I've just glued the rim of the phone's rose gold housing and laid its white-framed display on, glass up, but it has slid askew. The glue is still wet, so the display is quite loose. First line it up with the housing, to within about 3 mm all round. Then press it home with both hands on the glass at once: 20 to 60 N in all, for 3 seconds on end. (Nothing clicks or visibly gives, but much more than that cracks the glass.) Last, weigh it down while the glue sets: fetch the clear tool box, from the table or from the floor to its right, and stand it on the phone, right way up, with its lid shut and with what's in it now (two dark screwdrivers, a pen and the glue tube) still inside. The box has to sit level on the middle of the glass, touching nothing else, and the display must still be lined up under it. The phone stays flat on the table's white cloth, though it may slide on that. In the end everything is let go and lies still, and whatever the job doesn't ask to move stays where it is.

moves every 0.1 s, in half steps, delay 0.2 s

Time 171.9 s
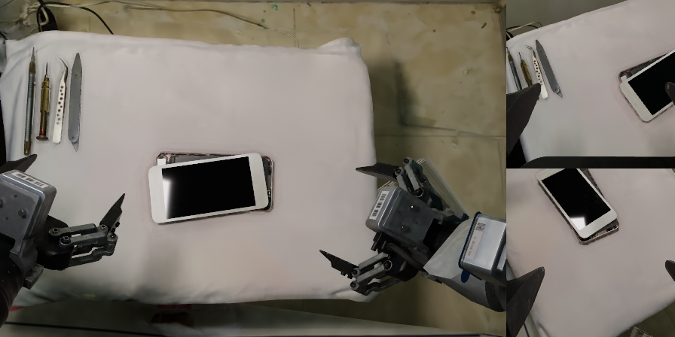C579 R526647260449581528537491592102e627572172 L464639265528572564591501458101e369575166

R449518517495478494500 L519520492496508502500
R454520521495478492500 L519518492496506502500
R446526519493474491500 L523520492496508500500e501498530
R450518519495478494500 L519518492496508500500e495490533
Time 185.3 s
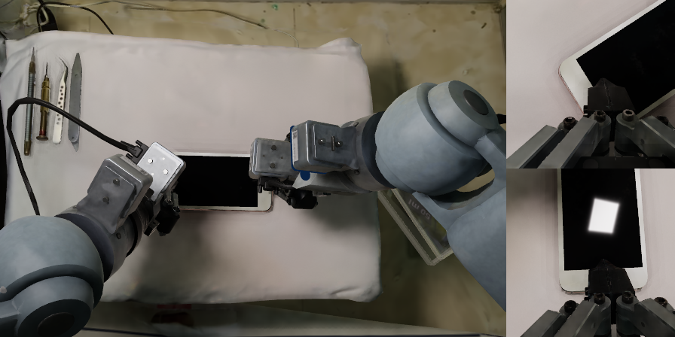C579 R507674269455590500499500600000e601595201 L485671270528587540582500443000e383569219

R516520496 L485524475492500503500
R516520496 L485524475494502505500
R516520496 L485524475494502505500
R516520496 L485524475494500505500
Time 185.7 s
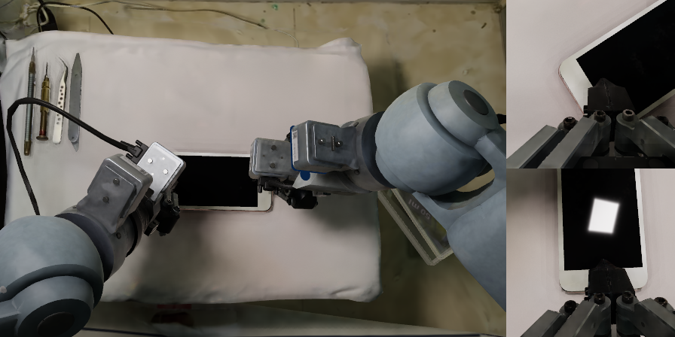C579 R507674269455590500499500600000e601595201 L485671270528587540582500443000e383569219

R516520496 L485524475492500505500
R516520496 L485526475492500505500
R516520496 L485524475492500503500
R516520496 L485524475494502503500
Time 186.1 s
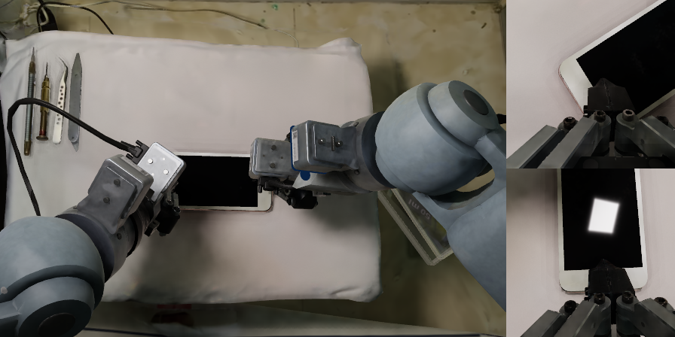C579 R507674269455590500499500600000e601595201 L485671270528587540582500443000e383569219

R516520496 L485524475494502505500
R516520496 L485526475492500505500
R516520496 L485526475492500505500
R516520496 L485524475492500505500
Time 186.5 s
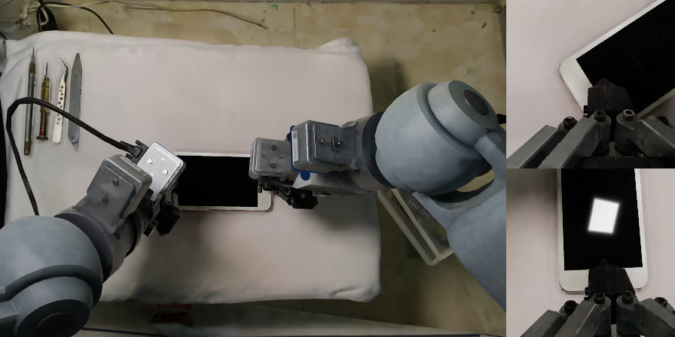C579 R507674269455590500499500600000e601595201 L485671269528587540582500443000e383569219

R516520496 L485524475494500505500
R516520496 L485524475494500505500
R516520496 L485524475494502503500
R516520496 L485526475492502503500
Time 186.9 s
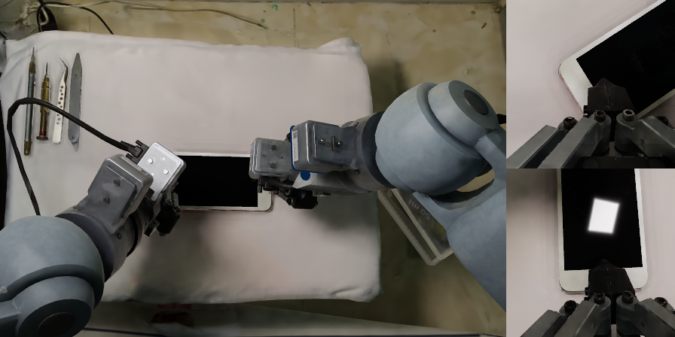C579 R507674269455590500499500600000e601595201 L485671269528587540582500443000e383569219

R516520496 L485526475492500505500
R516520496 L485524475492500505500
R516520496 L485524475494500505500
R516520496 L485524475494500505500
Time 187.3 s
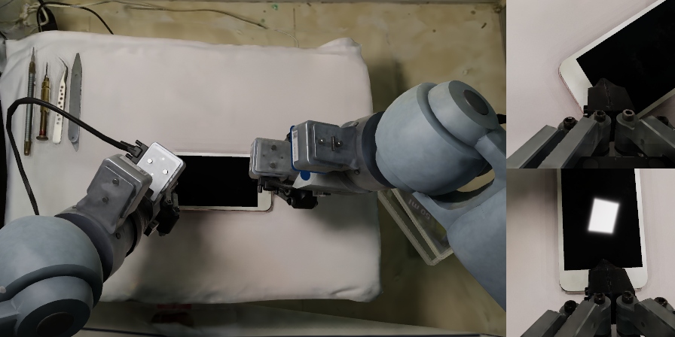C579 R507674269455590500499500600000e601595201 L485671269528587540582500443000e383569219

R516520496 L485524475494500505500
R516520496 L485524475492500505500
R516520496 L485526475492500503500
R490494503498502496515 L500504498494502503500
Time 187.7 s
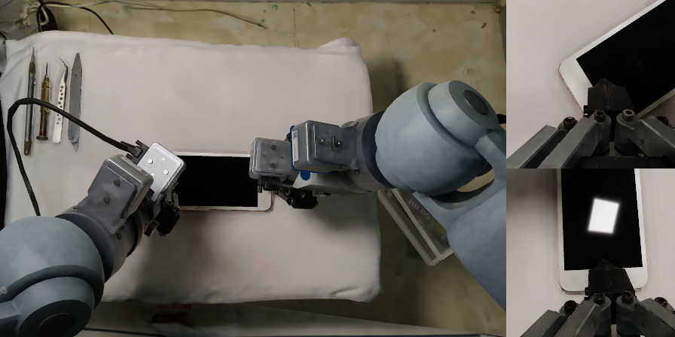C579 R507674269455590500499500600000e601595201 L485671269527587540582500443000e384569219

R463470512498502496515 L516482521494502505500
R483452508500506498513 L510472517498500502500
R514440503502512502500 L501464510
R552452495502518500500 L489468495504500496500
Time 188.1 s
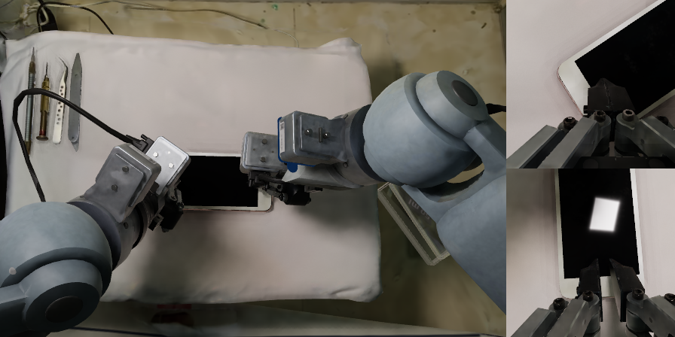C579 R503669270457590500502501600014e600596201 L487668272526589537582500443000e384568221

R559462488502520502500 L493466493506502495500e479470494
R559466484500522504500 L491466493506500495500e480468496
R529478489500516504500e467546433 L497478494
R533486493500518504500e478530442 L493480493502500498500
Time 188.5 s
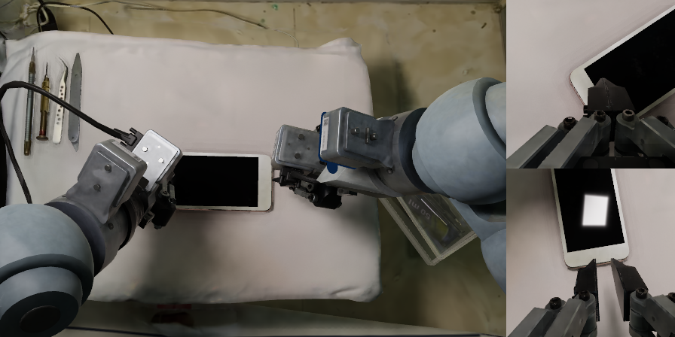C579 R516661269458590507515500599015e601599191 L484662271528587540582500443000e381564219

R553492491500522504500 L489474491504502498500
R571494489500526504500 L485470489506502497500
R571496487500526502500 L487470487504500496500
R571500487500528502500 L486472485504500496500
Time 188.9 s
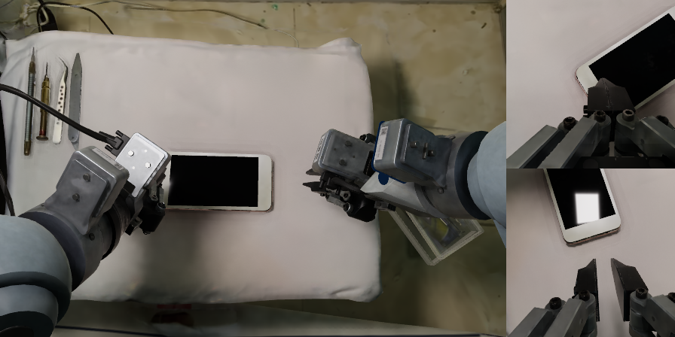C579 R526658268457589513529500596015e596605176 L481658270529586543582501443000e377560217

R567502485500526504500 L487470487506500495500
R571502485502526504500 L486472485
R573502487502526502500 L484472485504502496500
R573504487500526502500 L485472487504502496500
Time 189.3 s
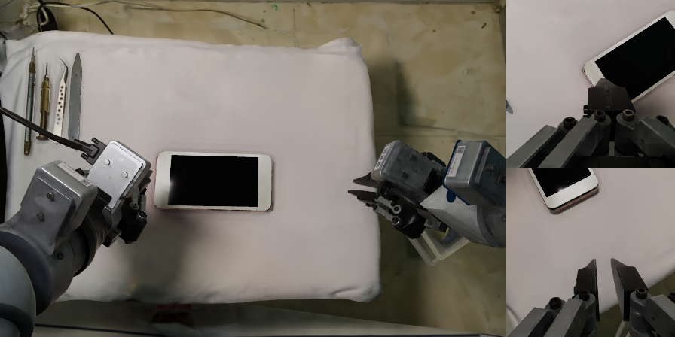C579 R541658267459589522546499589015e594607163 L478652267531584545582500443000e373557211

R571504489500528502500 L482474486504500498500
R573506489500528502500 L484472485506502497500
R571506485500526504500 L484472485
R571516487500526502500 L484474485504500496500
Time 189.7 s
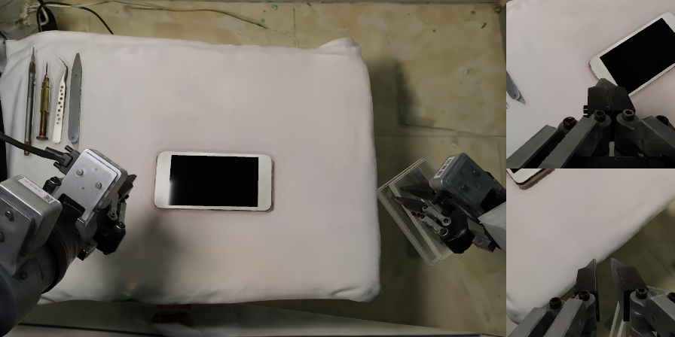C579 R555659265463588530562500579015e591607152 L474647265533582548582501443000e368553205

R569528487500526502500 L485472487504500496500
R567534485500524502500 L482474484504500496500
R543522490500516502500 L491482491
R531536491500512502500 L493484489
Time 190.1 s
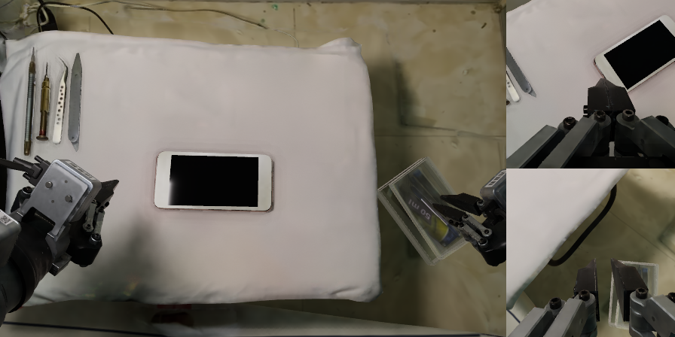C579 R570662263467587537574500567015e586608145 L469642263534580550582500443000e365549199

R532554495500512502500e479504486 L489478489504502498500
R537572486498514502500e475506486 L483474488506502497500
R523546490498510500500 L491484491
R509550491498506500500 L499492494
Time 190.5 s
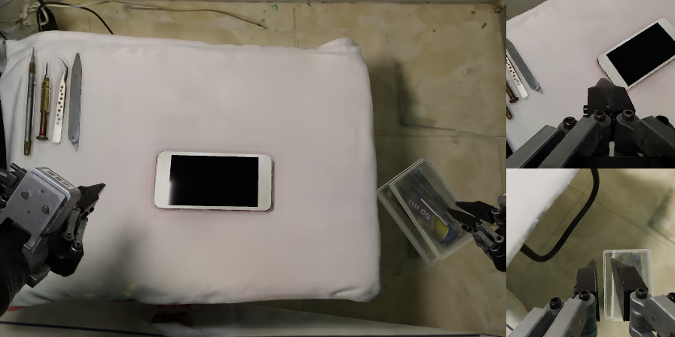C579 R577671263470586541579499561015e582608142 L466639261535578552582501443000e362546194

R506564499 L504496498
R504580496
R502552496498502502500
R500552496
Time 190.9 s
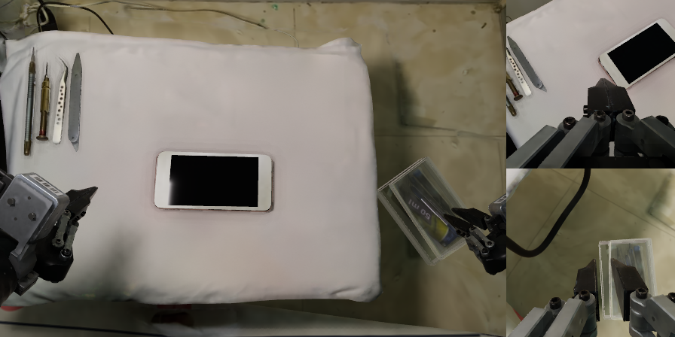C579 R579682262471586541581499559015e579610142 L466638260535578552582501443000e361545191

R500564502
R496580496
R496554496
R496554496
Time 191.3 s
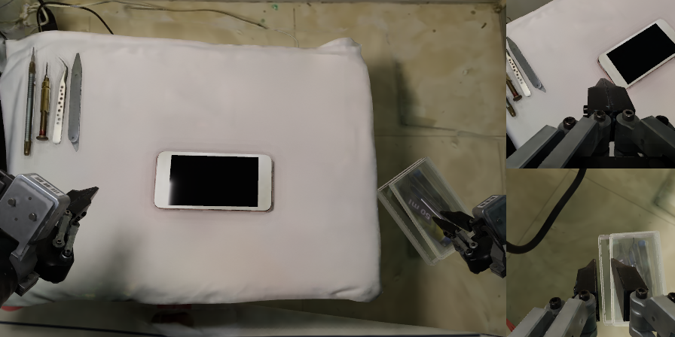C579 R579694262471586541581499559015e576611144 L466638260536578552582500443000e361545191

R500564502
R496576496
R495554494e511500511
R496544496e517498508
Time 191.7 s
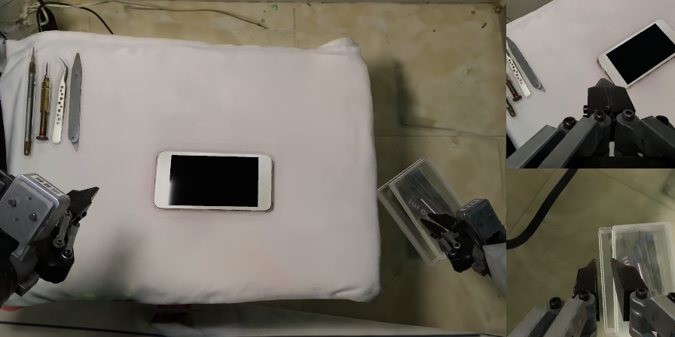C579 R579705262471586541581500559015e575613147 L466638260536578552582500443000e361545191

R502542496
R498540496
R498532500
R496526500
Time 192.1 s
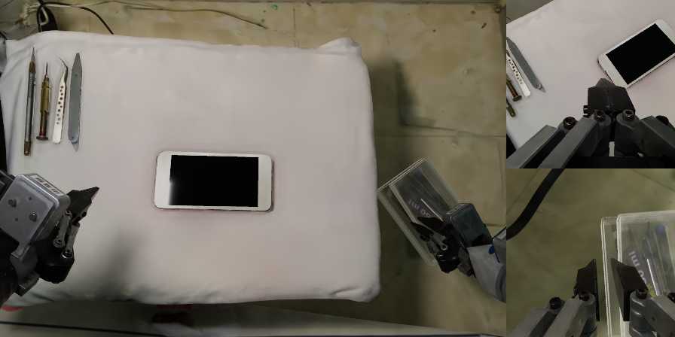C579 R579713262471586541581500558015e576613149 L466638260536578552582500443000e361545191

R496522498e513498505
R496518498e515496505
R502518496
R500516498
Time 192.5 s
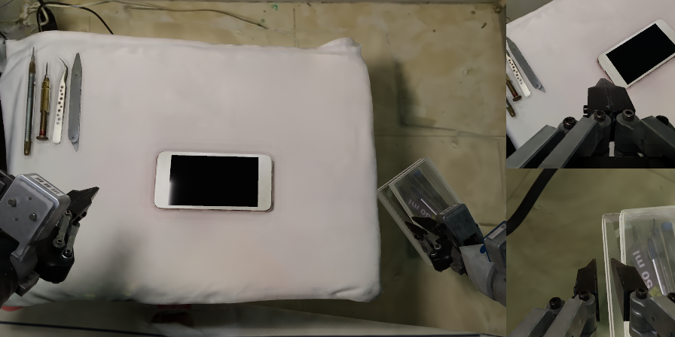C579 R579717262470586541581500558015e577613151 L466638260536578552582500443000e361545191

R500514502
R498512502
R498508500
R498504500e508498501
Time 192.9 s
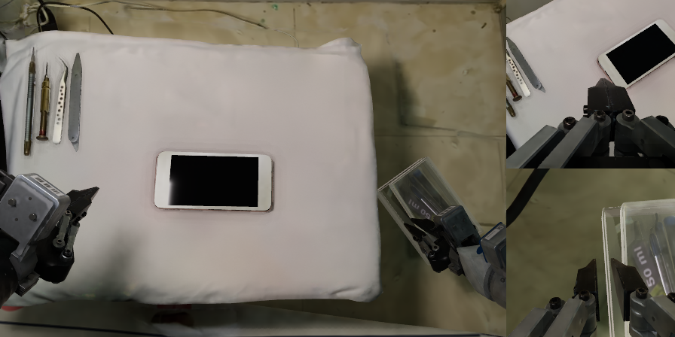C579 R579719262470586541581500558015e578613152 L466638260536578552582500443000e361545191

R498502500
R500504498
R500504496
R500504496
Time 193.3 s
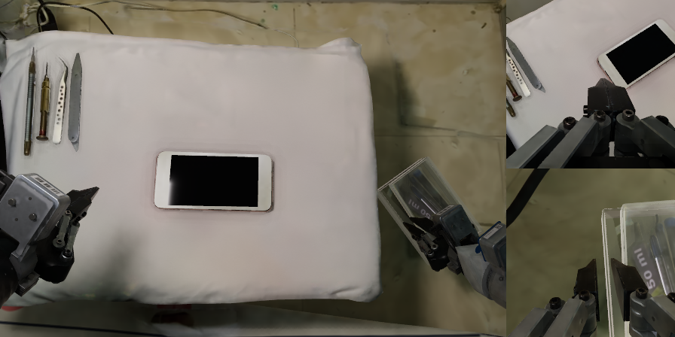C579 R579719262470586541581500558015e578613152 L466638260536578552582500443000e361545191

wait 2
R502506498
R504508498
R504510498
R504510502
R504510504
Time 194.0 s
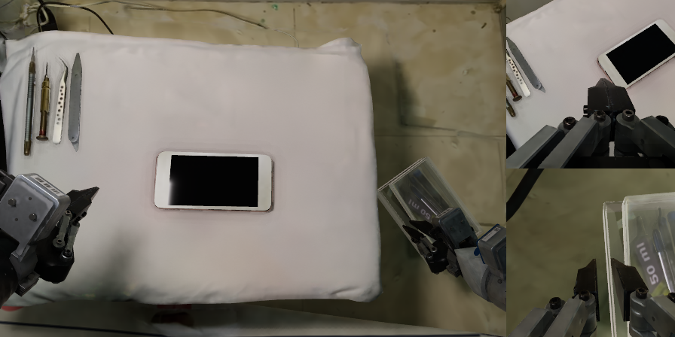C579 R579721261470587540581501558015e578613152 L466638260536578552582500443000e361545191

R504508504
R504508504
R504510504e513496509
R504510504e515496509
